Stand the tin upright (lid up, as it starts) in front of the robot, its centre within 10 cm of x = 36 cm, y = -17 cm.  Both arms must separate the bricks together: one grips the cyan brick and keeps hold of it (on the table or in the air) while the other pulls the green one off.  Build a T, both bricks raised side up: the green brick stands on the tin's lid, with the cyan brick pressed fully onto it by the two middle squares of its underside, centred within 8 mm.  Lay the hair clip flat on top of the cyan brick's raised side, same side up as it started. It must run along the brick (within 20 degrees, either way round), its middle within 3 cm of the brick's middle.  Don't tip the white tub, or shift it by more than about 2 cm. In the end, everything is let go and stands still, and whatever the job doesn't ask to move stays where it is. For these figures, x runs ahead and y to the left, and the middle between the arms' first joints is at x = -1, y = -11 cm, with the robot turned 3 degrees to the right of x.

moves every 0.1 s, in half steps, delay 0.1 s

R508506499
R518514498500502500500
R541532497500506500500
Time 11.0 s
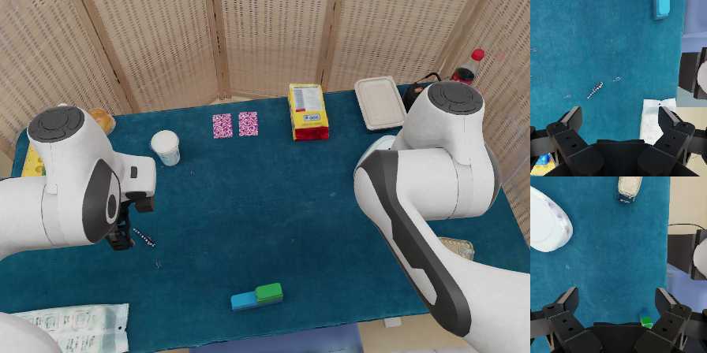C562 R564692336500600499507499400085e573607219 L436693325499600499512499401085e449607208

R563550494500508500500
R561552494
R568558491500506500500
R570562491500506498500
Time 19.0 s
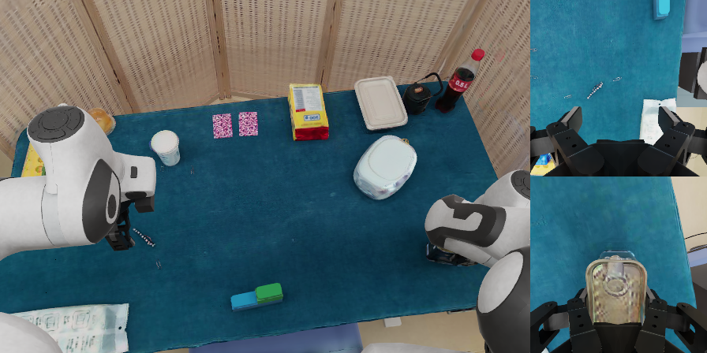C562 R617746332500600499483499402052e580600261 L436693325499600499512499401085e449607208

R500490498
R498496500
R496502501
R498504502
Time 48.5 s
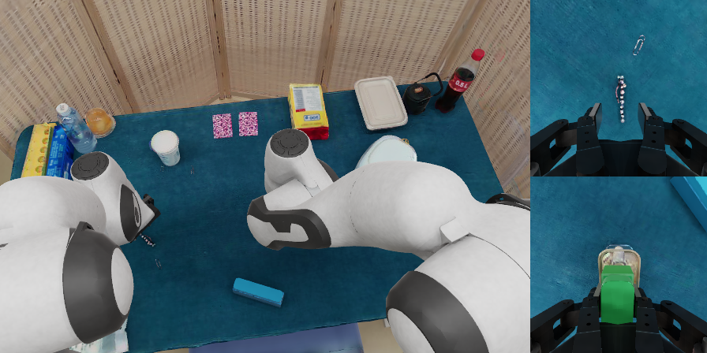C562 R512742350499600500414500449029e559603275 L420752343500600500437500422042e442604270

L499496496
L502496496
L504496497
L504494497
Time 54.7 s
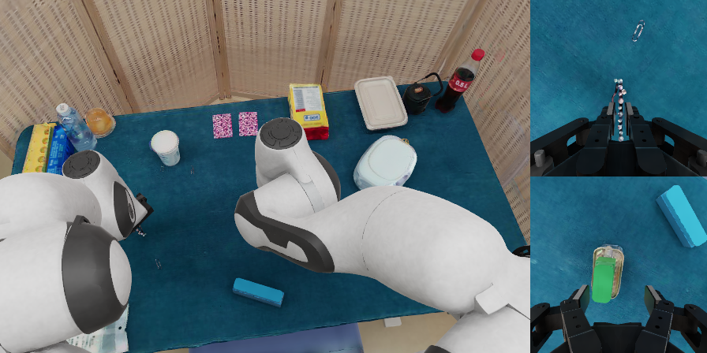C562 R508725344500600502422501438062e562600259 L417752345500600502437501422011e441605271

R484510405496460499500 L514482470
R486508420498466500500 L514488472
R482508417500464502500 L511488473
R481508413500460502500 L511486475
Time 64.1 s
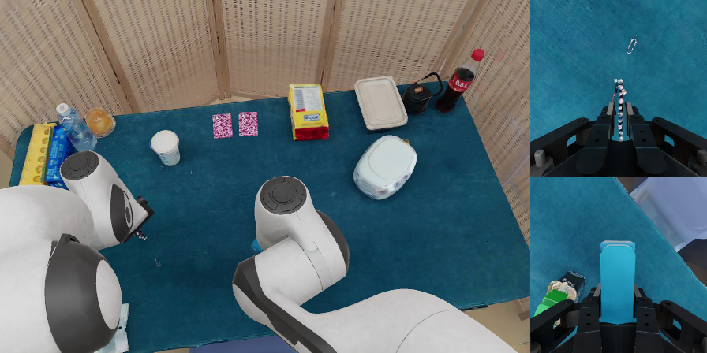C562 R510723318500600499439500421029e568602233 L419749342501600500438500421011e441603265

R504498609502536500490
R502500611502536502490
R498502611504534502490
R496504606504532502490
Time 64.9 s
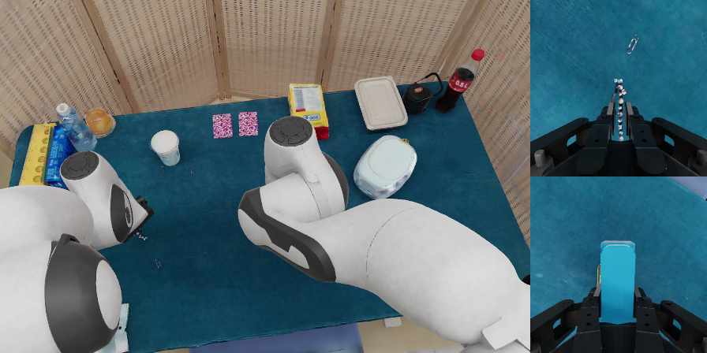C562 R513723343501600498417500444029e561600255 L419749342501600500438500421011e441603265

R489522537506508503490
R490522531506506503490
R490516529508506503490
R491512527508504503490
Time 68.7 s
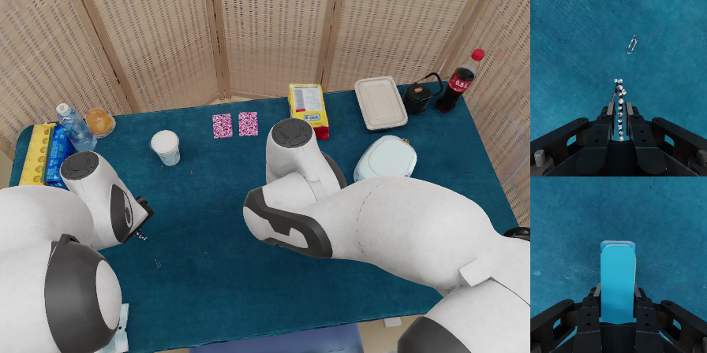C562 R513732349500600500414500448029e560601265 L419749342501600500438500421011e441603265

R495514505
R497510508
R497510508
R497508508
R497508506
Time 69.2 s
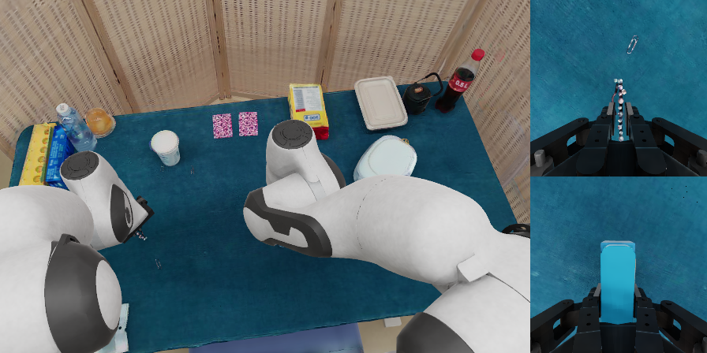C562 R513733349499600500415500448029e560601266 L419749342501600500438500421011e441603265

R497506506
R495502505
R495500505
R496498503
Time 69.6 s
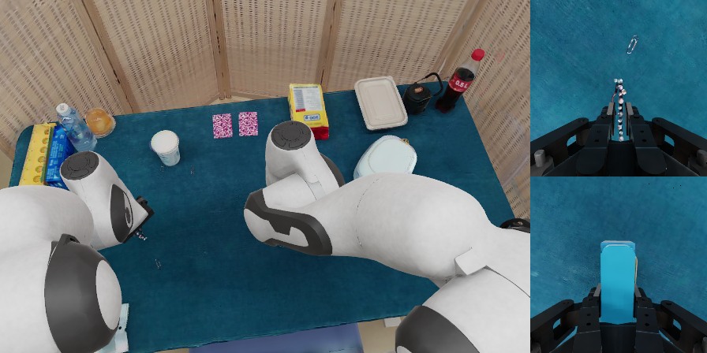C562 R513734349500600500415500448029e560601267 L419749342501600500438500421011e441603265

R498498502
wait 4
R500504498
R500510498
R500516498
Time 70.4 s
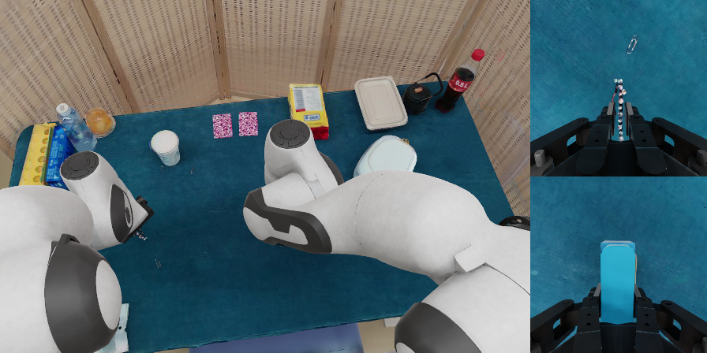C562 R512734350500600500414500448029e560601268 L419749342501600500438500421011e441603265

R500520498
R500516500
R500510500
R500508500
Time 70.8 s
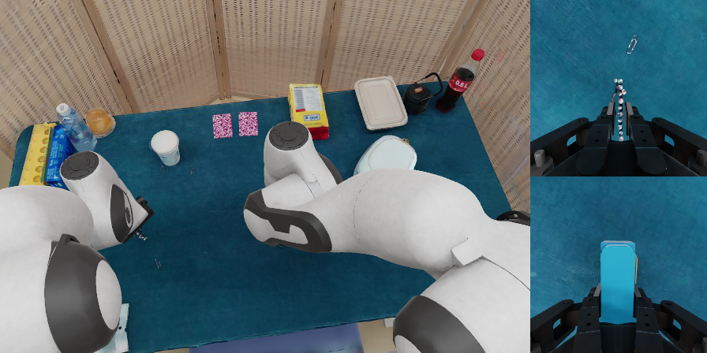C562 R512735349500600500414500448029e559602269 L419749342501600500438500421011e441603265

R500508500
R500506500502500500533 L506488501
R502506500500500500533 L514478502
R502496498500500500533 L530454502
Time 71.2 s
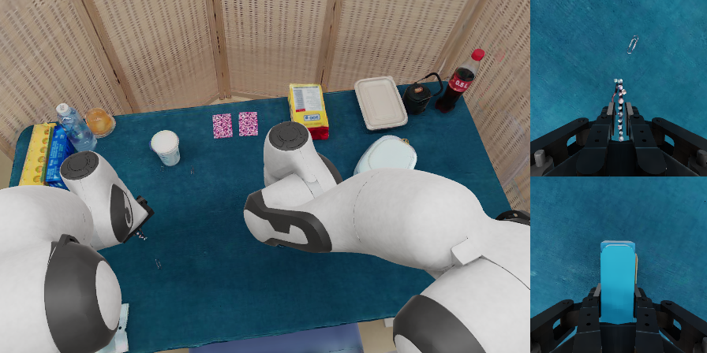C562 R512736350500600500414500448033e559602270 L419748342501600500438501421011e441602264

R502484498500500500524 L544434502
R500474500502500500515 L546428502
R500434498502500500506 L564410502499498504490
R501394496 L578396502
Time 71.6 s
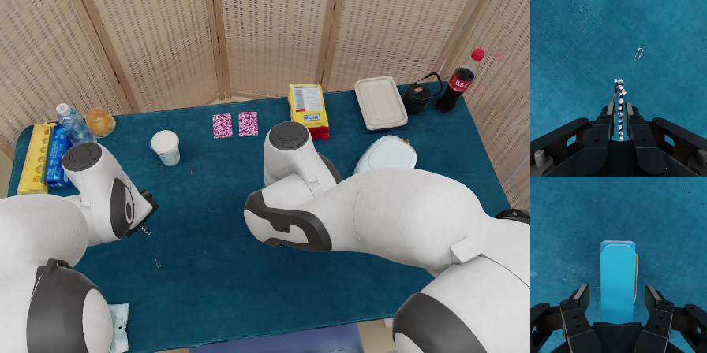C562 R512735350500600500414500449062e560601267 L425739343502600501437502422011e440601255

R525364491500496500500 L598390502499502504490
R546346488500492500500 L612388506499504504490
R575374483500488502500 L606408507499506506490
R591408479500484502500 L596430508497506506490
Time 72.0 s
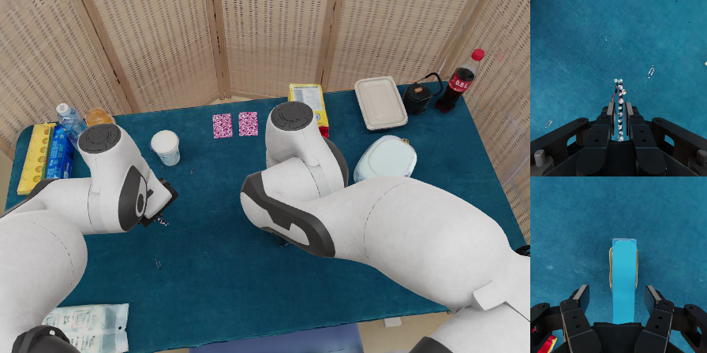C562 R516717351502600501415502448062e561600257 L441723343502600501435503424011e440600243

R598440474498482504500 L586448509497504506490
R576466471498486504500 L559468510497502506490
R575474469498486504500 L563476510497502506490
R577474467497484506500 L571478511496504503490
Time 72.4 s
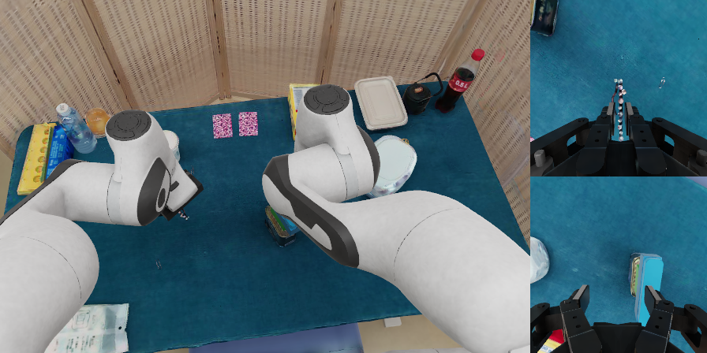C562 R528711352502600501418503443062e563600247 L452717344501600502432502427011e441600238

R587468469497482506500 L585478513496506503490
R570470471499486506500 L573480513
R572468471499486504500 L579486514496504501490
R576468469499484504500 L583492515496506501490
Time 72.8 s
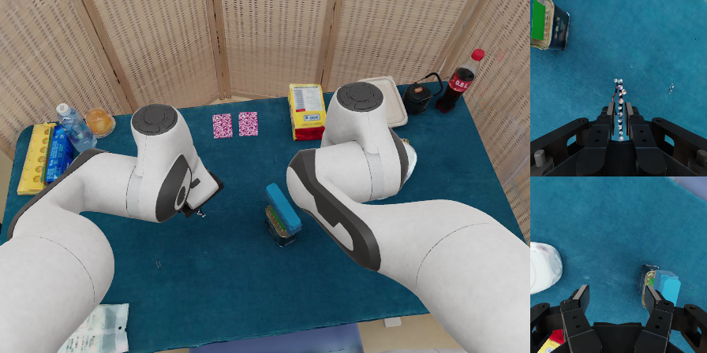C562 R541708350502600501421502439062e565601242 L463714344501600502428502431011e442600238

R587468469499482504500 L593498516496508501490
R572472473500484502500 L579502516496504503490
R572472473500484502500 L582504519496504503490
R572472471500482502500 L588506519494506503490
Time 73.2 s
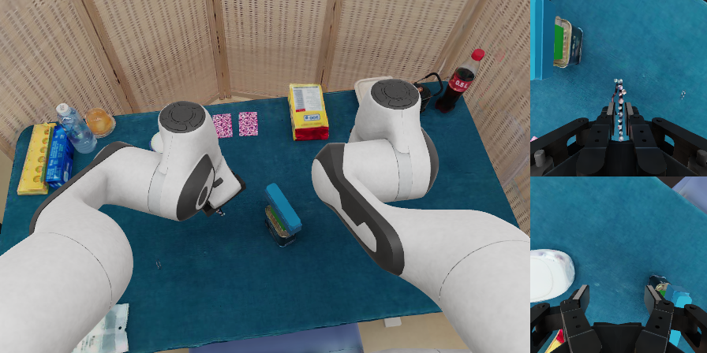C562 R553705349501600501424502434062e566601237 L474713345501600502424502435011e443599240

R580470470500480502500 L598506521494508501490
R564474472499484504500 L580506518494504501490
R554476473499486504500 L582508519496504503490
R546478474499486504500 L586508519496506503490
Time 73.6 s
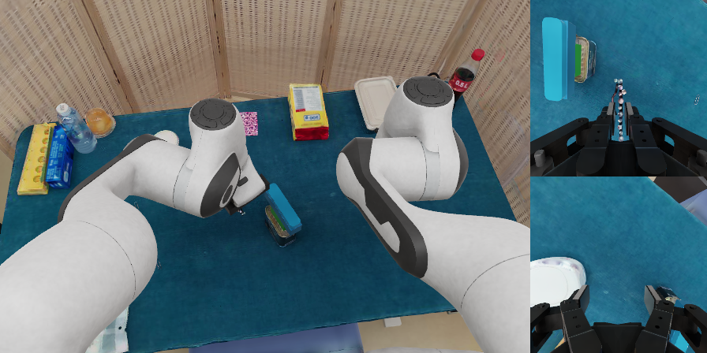C562 R564702349502600501428502431062e567602234 L486713346501600502420502440011e446599244

R546480474498486504500 L598506521496508503490
R535484476498488504500 L582506519496506501490
R527484477499490504500 L586510519494506501490
R517486478499490504500 L582514519494504503490
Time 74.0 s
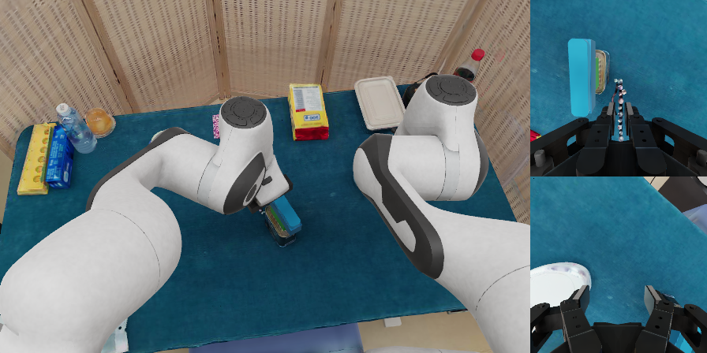C562 R570701348502600501430502428062e567602233 L497712347501600502416502445011e449600249

R513486479499490504500 L582514519494504503490
R509486479499490504500 L575514516496502503490
R505488478499492504500 L559524514496502503490
R503490480499492504500 L543532514
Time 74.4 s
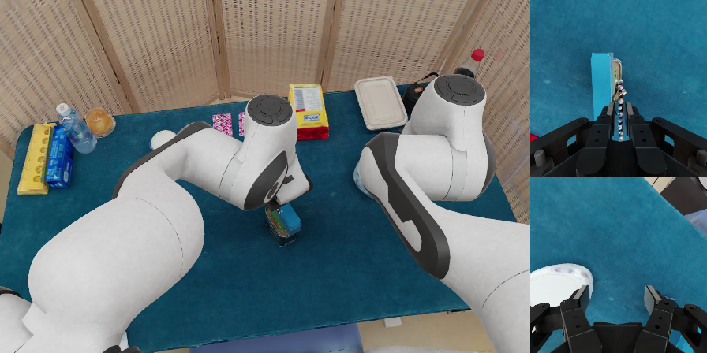C562 R572700348502600501431502427062e568602232 L507713348501600502414502449011e452600253

R501490480498494504500 L532536514
R501490480498494504500 L528534516
R499490480499494504500 L528532516
R498490486499494504500 L528528516
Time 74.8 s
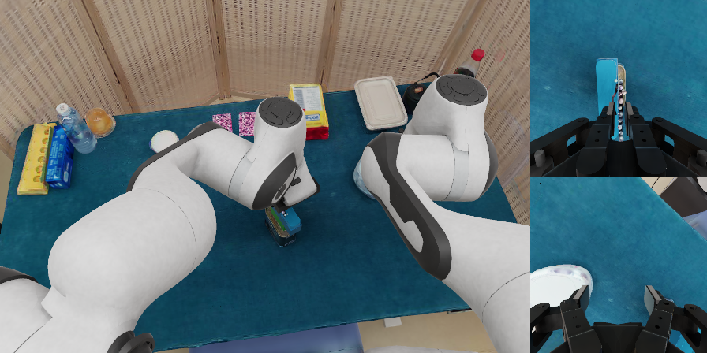C562 R572700347501600500432501427062e568603232 L508717348500600500413500450011e454601256

R495494489 L526526515
R493498493 L524528515
R493502495 L520528515
R492504499 L518524514
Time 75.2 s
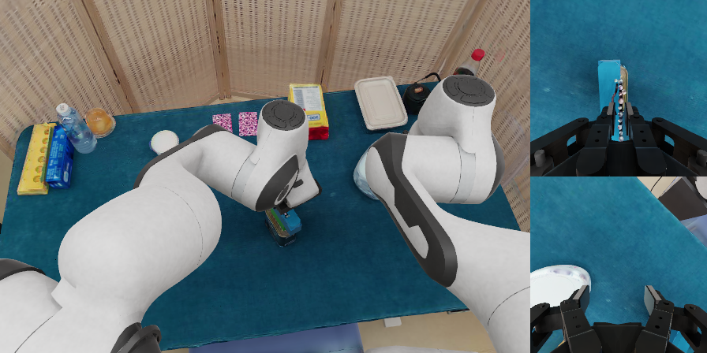C562 R573699345501600500434501425062e568603229 L510720348500600499413500450011e455601258

R492504501 L518518514
R494502503 L518514514
R496500503 L516512514
L516512514
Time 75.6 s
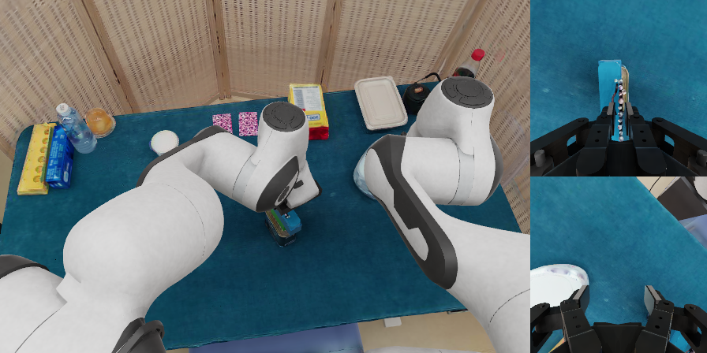C562 R572699345500600500434500425062e568603229 L510720348500600499413500450011e456602259

L516512514
L515510512
L511508509
L503504508
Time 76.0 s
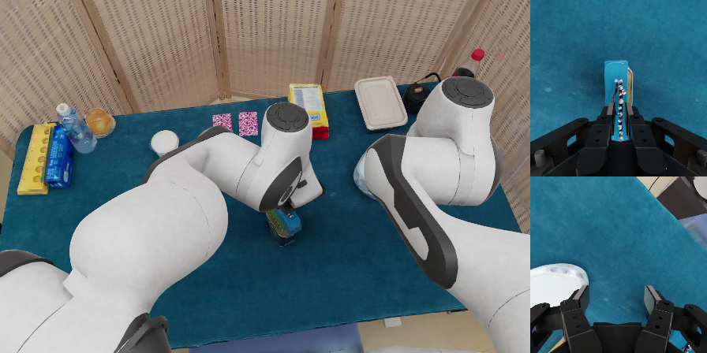C562 R572699345500600500434500425062e568603229 L512722349500600499414500448011e456602260

L497502506
L494498503
L494496501
L496496499
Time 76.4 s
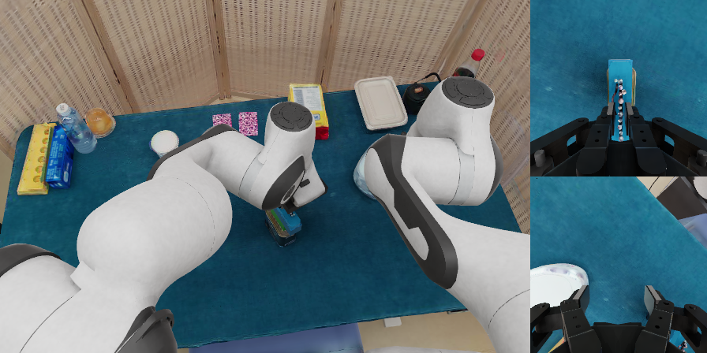C562 R572699345500600500434500425062e568603229 L512722350500600500415500448011e457602262

L498498498
L499498496
L499498496
L499498496
L498498498
L496498498
L496498498
L496498498
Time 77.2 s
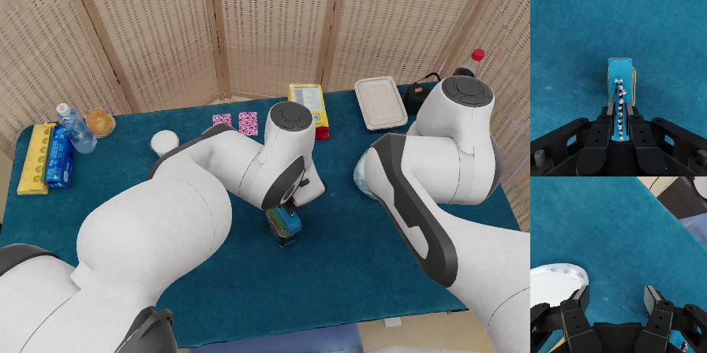C562 R572699345500600500434500425062e568603229 L512722350500600500415500448011e457602261

L498498498
L499498496
L499498496
L499500496
L497500496
L497502496
L499502496
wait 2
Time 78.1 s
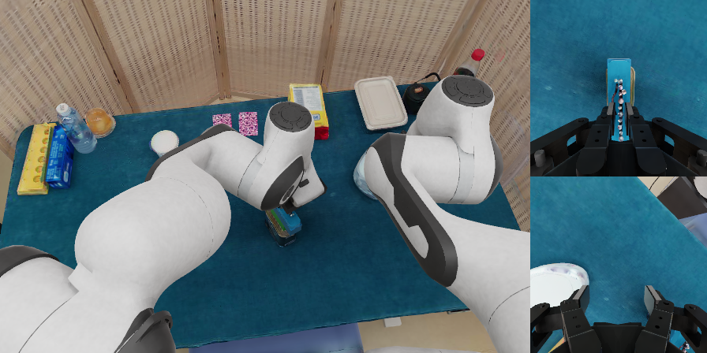C562 R572699345500600500434500425062e568603230 L512722350499600500415500448011e457602261

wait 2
L502504502
L502510502
L502514502
L503518504
L503516504
L505514507
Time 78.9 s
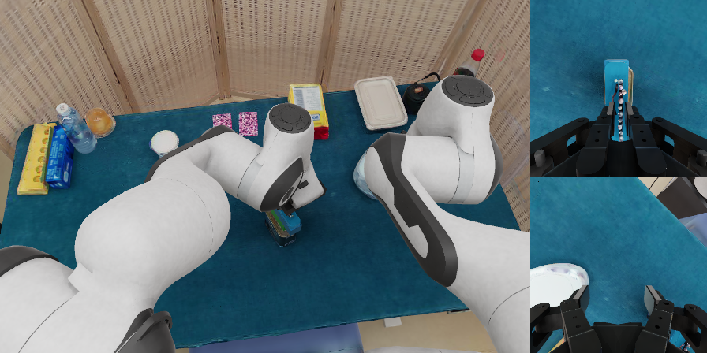C562 R572699345500600500434500425062e568603230 L511723349499600499415499448011e457602261

L505512509
L507510509
L507510509500502498525
L505510509500502498525
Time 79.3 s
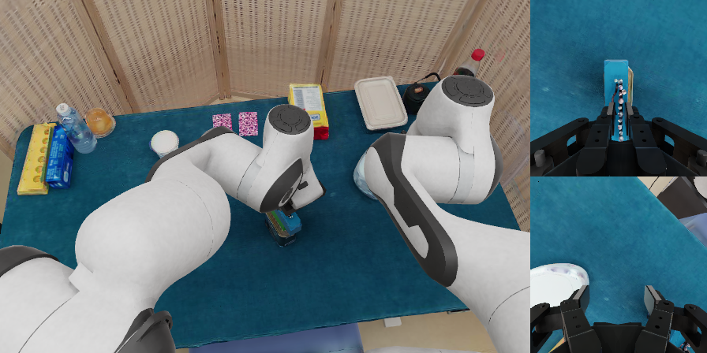C562 R572699345500600500434500425062e568603230 L511723349499600500415499448012e457602261

L505508507500502500524
L503506504500502500514
L503502504500502500505
L503498504
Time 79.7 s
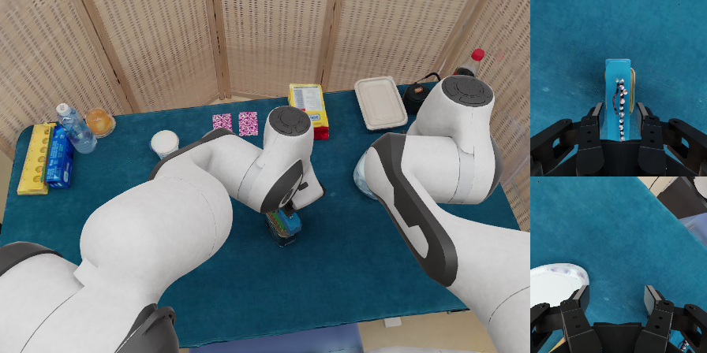C562 R572699345500600500434500425062e568603230 L512725350500600500414500448036e457603262

L501496504
L501496504
L502496502
hold
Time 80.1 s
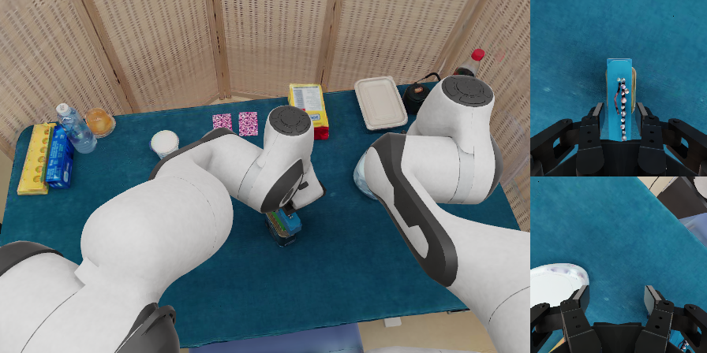C562 R572699345500600500434500425062e568603230 L512724350500600500414500449036e458603262

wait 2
L498486500
L498474500
L494436499
L488402496
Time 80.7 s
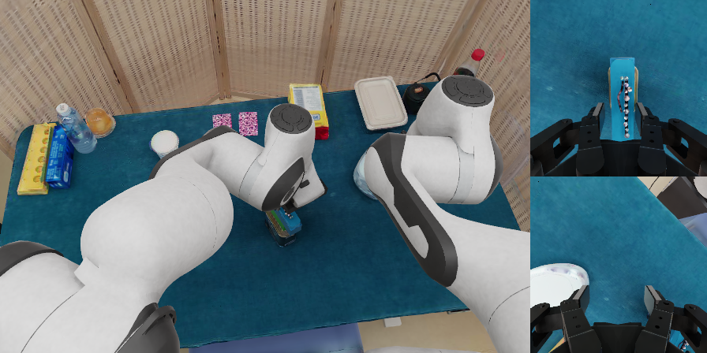C562 R572699345500600500434500425062e568603230 L513722351500600500414500449036e457602261

L467376494
L447362491
L433376489
L429394487
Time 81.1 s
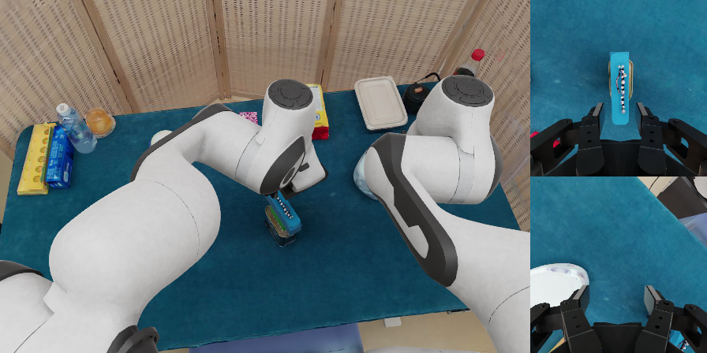C562 R572699345500600500434500425062e568603230 L509705352499600501414500449036e453601255

L443426485
L458452485
L476474483
L486488484
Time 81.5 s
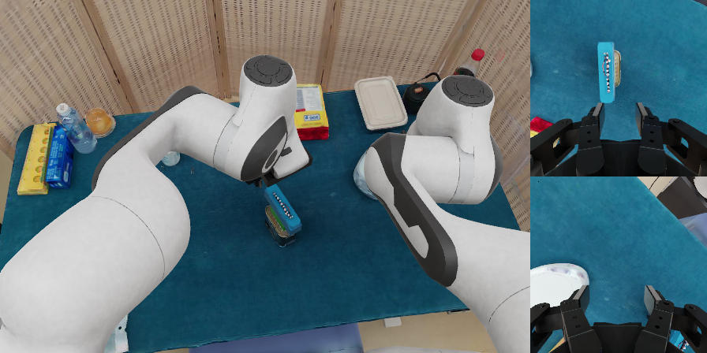C562 R572699345500600500434500425062e568603230 L502696352499600502414500449036e450600249

L492494485
L492496487
L492496487
L493494489
